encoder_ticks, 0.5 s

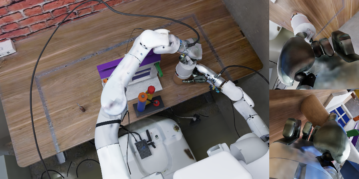R joints -81 -36 8 -86 4 33 15, 442 -274 82, 28 94 -17, -96 29 0, 68, tips 37 -123 244, 36 -209 245, 32 -140 150, 53 -143 142, 67 -149 120. L joints -34 -6 91 -48 24 -52 -19, 448 -270 258, 0 -1 -100, -1 -100 1, 9, tips -4 155 233, -4 176 232, 4 149 142, 22 153 132, 41 163 118. Camera 101 162 1357, 28 -12 -95, -39 -92 0
1124,1642,2144,1067,2098,2427,2217,68,37,-123,244,36,-209,245,32,-140,150,53,-143,142,67,-149,120,1665,1985,3086,1497,2324,1461,1835,9,-4,155,233,-4,176,232,4,149,142,22,153,132,41,163,118

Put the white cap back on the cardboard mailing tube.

1124,1642,2144,1067,2098,2427,2217,24,37,-123,244,36,-209,245,32,-140,150,53,-143,142,67,-149,120,1666,1991,3088,1485,2321,1471,1831,38,-9,144,239,-7,188,237,4,149,142,22,153,132,41,163,118
